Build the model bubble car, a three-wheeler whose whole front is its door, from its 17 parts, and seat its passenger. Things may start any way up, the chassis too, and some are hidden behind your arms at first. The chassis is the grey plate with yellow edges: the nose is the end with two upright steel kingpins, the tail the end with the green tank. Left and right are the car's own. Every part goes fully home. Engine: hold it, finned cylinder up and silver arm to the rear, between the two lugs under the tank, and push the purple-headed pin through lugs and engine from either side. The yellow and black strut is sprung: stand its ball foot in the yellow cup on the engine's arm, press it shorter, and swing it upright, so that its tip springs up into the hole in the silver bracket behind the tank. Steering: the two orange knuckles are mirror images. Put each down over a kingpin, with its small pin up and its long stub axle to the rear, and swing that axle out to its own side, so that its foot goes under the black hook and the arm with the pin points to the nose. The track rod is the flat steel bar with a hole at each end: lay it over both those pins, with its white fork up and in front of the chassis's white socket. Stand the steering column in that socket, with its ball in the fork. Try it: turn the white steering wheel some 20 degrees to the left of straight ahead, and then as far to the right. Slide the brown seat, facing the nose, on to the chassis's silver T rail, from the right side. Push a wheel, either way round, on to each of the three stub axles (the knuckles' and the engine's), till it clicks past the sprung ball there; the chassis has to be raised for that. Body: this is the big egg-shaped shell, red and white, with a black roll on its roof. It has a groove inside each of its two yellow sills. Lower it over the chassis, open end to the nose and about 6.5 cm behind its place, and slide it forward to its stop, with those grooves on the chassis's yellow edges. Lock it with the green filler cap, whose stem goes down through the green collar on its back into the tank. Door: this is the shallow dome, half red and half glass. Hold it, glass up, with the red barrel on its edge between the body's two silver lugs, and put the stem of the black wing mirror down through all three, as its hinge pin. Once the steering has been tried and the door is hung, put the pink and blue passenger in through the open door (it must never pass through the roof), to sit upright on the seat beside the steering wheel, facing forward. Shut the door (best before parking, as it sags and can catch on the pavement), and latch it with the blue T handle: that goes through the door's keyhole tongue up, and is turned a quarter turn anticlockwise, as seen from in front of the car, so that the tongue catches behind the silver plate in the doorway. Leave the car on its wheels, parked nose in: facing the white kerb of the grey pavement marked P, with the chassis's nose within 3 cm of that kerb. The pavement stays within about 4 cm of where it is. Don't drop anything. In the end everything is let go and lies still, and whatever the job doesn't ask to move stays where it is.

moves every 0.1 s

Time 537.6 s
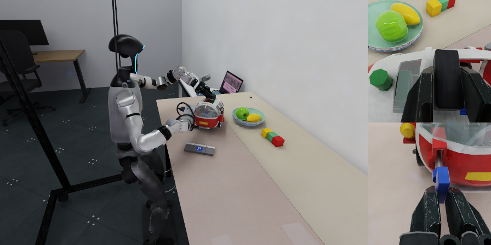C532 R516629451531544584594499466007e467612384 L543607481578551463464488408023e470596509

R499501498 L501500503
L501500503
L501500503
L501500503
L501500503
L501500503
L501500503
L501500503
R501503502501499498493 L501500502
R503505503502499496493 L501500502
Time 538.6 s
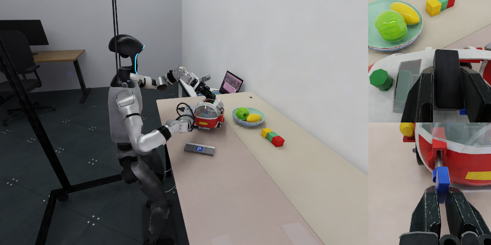C532 R516629451531543584594500465007e467612384 L543607481578551463464488408023e470596509

R504504506502499495493 L501500502
R504503506501499496493
R503502508
R503501508
R502501506
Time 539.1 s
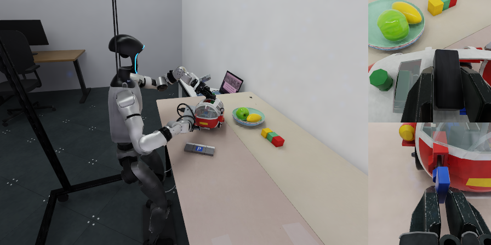C532 R517630454532541586594497466007e468613386 L543607481578551464464489407023e470596509

R501501503
R501501502
R501501502
hold
hold
hold
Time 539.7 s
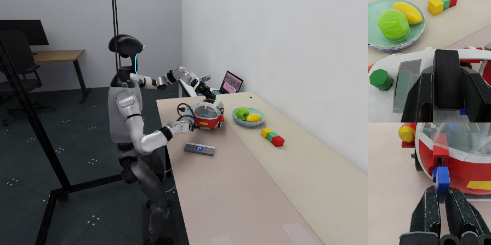C532 R517630454532541586594497466007e468614386 L543607481578551464465489407023e470596509

hold
hold
hold
R501500500497500493493
R502500500495500485493
R503499500493500480493
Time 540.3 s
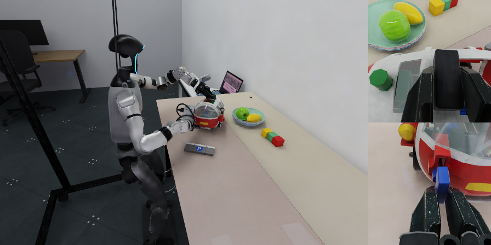C532 R518630455536540584593486467007e468614386 L543607481578551465465489407023e470596509

R503499499492500478493
R502498499492500478493 L499499498
R502498499492500478493 L499500498
R502498499492499478493
R502498499491499478493
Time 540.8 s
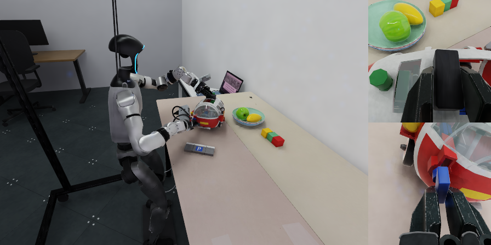C532 R519630454548537580583453471007e466613385 L543607482579551465465489407023e470596509

R501498499491499478493 L499500498
R501497499492500478493
R501497499492499478493
R501497499492499478493
R501497499492499478493
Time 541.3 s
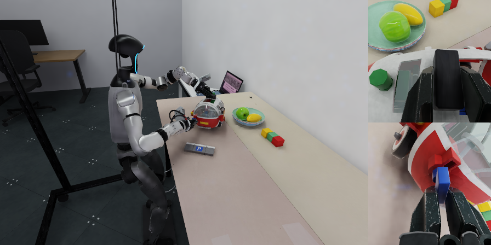C532 R520629454558529576564426479007e466613384 L543606482579551464465489407023e470596509

R500497500492499478493
R500497500492499478493
R500497500492499478493
R500497500492499478493
R500497500491499478493
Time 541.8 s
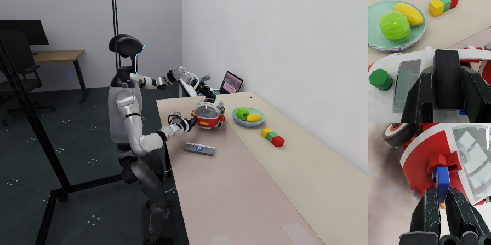C532 R520628454566518573537408490007e466613384 L543606481578551464465489407023e470596509

R500496500491500478493
R501496500491500478493e497505502
R501496500492500478493
R501496500492499478493
R501496499494499485514
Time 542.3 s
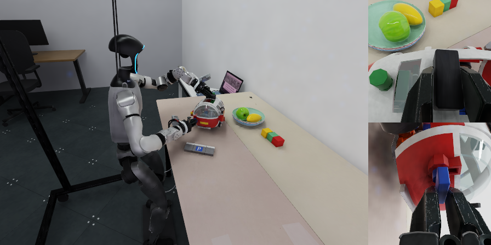C532 R520627454569506573506400502008e465614385 L543606481578551464465489407023e470596509

R500498500497500492512
R500498500499500497508
R500497501 L501501505
R499497501 L501501505
R499497501 L501501504
R495497496 L501501504
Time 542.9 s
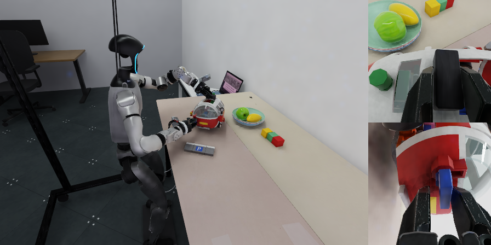C532 R520627454569505572502400505018e465614385 L543606480578551462463488408023e471596509

R491498492 L501501504
R490499489 L501501504
R494498493 L501501504
R495498494 L501501504
R495499494 L501501503
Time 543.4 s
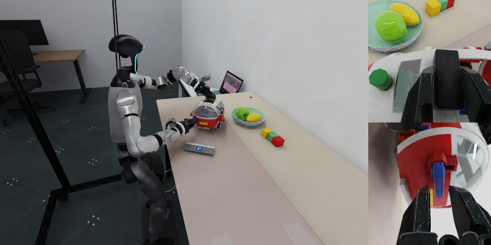C532 R517627451568504573502400504018e462612382 L543606480578551463463488408023e470596509

R494500493 L501501503
R494499493 L500500502
R495499493
R496500494
R498500496
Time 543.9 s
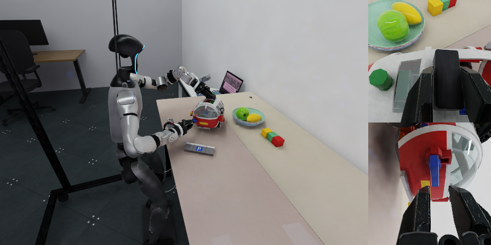C532 R515627448568504573501400504018e460611380 L543607481578551464464489407023e470596509

R499500498
R499501498
R499501498
R499501498
hold
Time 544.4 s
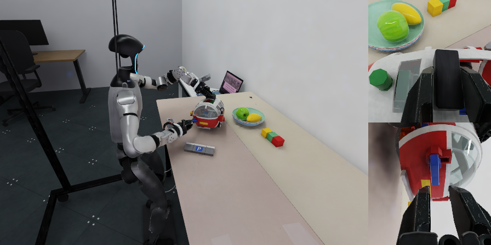C532 R514626448569504573501400504018e460611380 L543607481578551464464489407023e470596509

hold
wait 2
R497502499502499505500
R495502498504498508500
R491502497508497514500
R487501497511495518500
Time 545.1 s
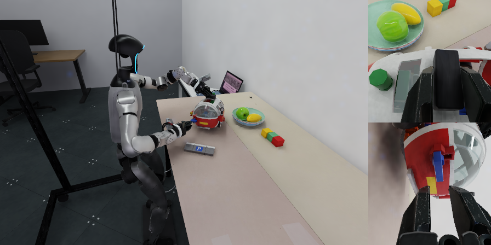C532 R513627446568508573511401500018e459608378 L543606481578551463464489407023e470596509

R486499495512495520500
R486497495512494520500
R487494493512494520500
R488493491512494520500
R490493486511495521500 L500500502
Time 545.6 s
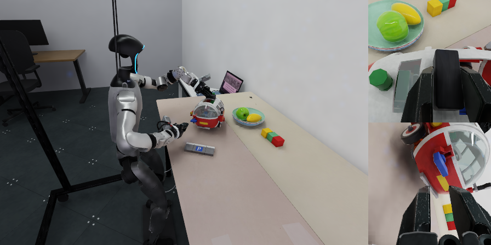C532 R507627442558516580540409489018e457600374 L543606481578551464464489407023e471596509

R493493482511495521500 L499501505
R498498474508498520500 L496495491504501502490
R501502470507501519500 L493490476508502504490
R502503472505502515500 L491488468508504505490
R504506469504504514500 L488489466507504503490
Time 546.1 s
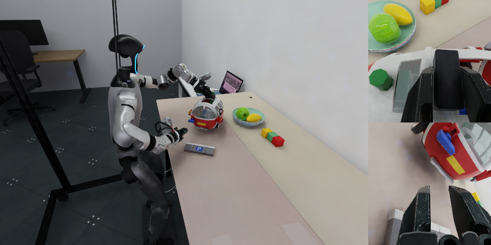C532 R506628431552524582563424483018e457590371 L540603473575555464461494408023e474594505

R505510464503506514500 L487492471507502501490
R505512462502507514500 L486495475508500501490
R504514461503507513500 L490501473504497499490
R503513462503507512500 L495506472500495497490e502514484
R503512465503507510500 L498510476498494496490e499516489
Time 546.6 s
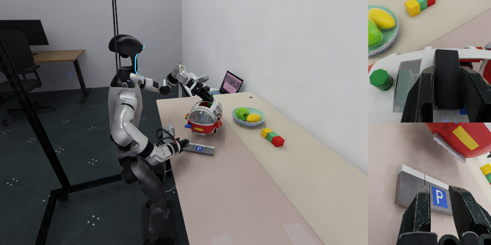C532 R507634416553532578574438475018e456589371 L536602460577555468462498407023e477597496

R502510470502506509500 L499511482499494497490
R501506481501504505500 L499509489500496498490
R504500485502502504500 L498509491499497500490
R506497487503500503500 L497511492499496501490
R508496485503500503500 L496513492499496502490
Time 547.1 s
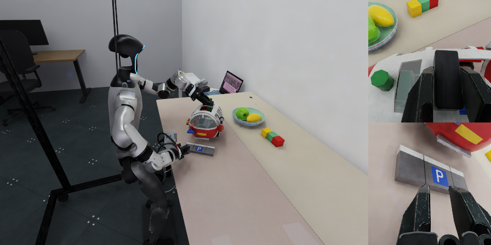C532 R508635409552535578579445472018e456591371 L536605456580553472470496405022e476601493

R506497486503500503500 L495511492499497502490
R505498487502500502500 L496508493499498501490
R505498488502500502500 L497508494499498501490
R505497487502500502500 L496509493499498501490
R505497487502500502500 L496510492
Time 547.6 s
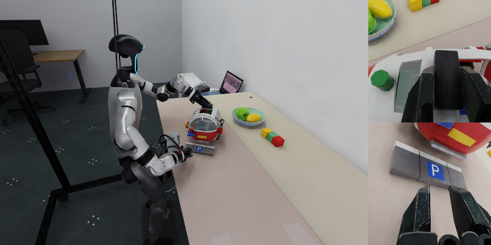C532 R510635405548534581582449473018e458594372 L535608454581553474475491404022e475605491

R504497489 L497507493500500501490
R503497492 L497505494
R502498495 L498505495
R502498496 L498505495
R502498496 L498505495
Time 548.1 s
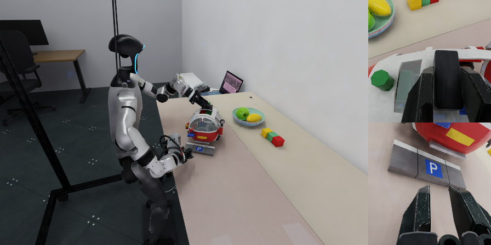C532 R510635404547534581583451473018e458595372 L535608454581553474476490403022e475606490

R502498496 L497505495
R502498497 L498504497
R502499498 L498503498
L499502499
hold
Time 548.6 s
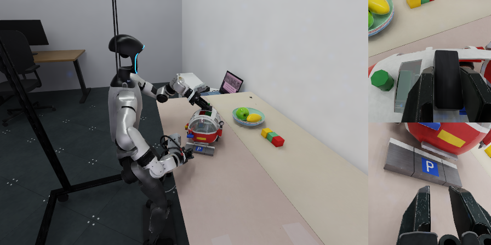C532 R511634403549534581582450472018e458595373 L535609454580554475476491403022e474606490

hold
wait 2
L500506500
L500512500
L500513500
L501508500
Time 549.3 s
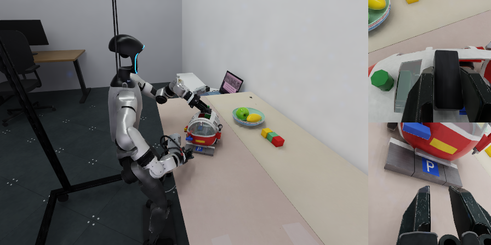C532 R511634403549534581582450472018e458595373 L534613453580554474474492404022e473608490

L501504501499499500514
L500504501500499501513
L500504501501500501510
L498514503504500504500
L498515504504500504500
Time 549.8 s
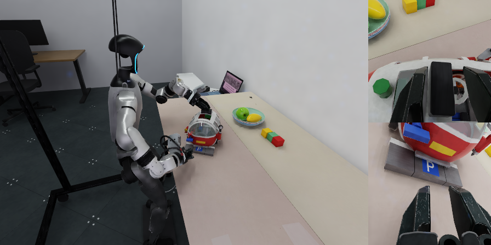C532 R511634403549534581582450472018e458595373 L535610452582550472474489404034e473608490

L497516504504500505500
L490510506503500504500
L484501507502500503500
L480491505
L479488505
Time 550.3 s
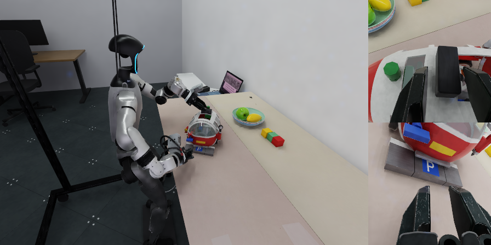C532 R511634403549534581582450472018e458595373 L530610455581553475476492403034e472609490

L486494503
L492498500
L497501499
L498502499
L499502499
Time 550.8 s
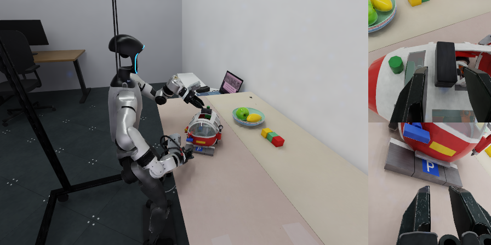C532 R511634403549534581582450472018e458595373 L528608455581553475475492403034e472610490

L499502499
L499502499
L499502499
hold
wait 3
L500488500
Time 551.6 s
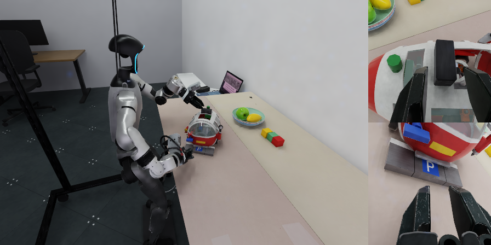C532 R511634403549534581582450472018e458595373 L528608455581553474475491404034e472609490

L500476500
L500479500
L499491500
hold
hold
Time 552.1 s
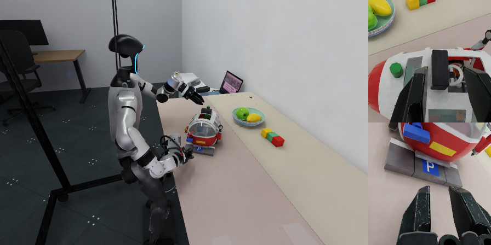C532 R511634403549534581582450472018e458595373 L527603455580553474474491404034e474606489

hold
hold
hold
hold
hold
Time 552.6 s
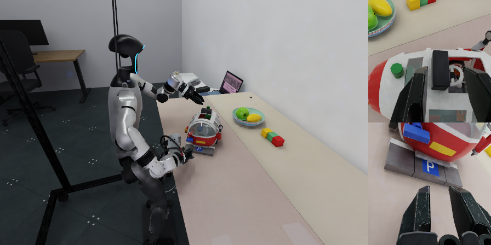C532 R511634403549534581582450472018e458595373 L528603455580553474475491404034e475606489

hold
hold
hold
hold
hold
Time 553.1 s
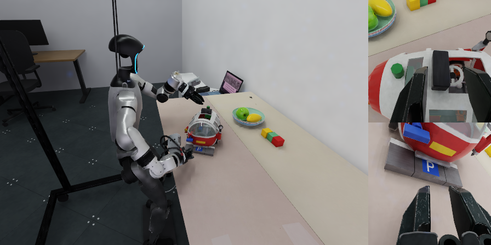C532 R511634403549534581582450472018e458595373 L528602455580553474475491404034e475606490

hold
hold
hold
hold
hold
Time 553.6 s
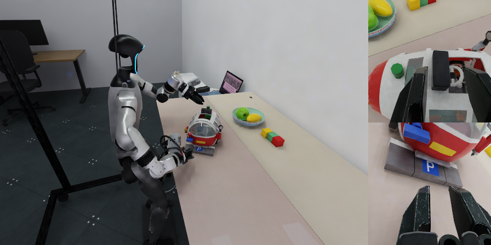C532 R511634403549534581582450472018e458595373 L528602455580553474475491404034e475606490

done
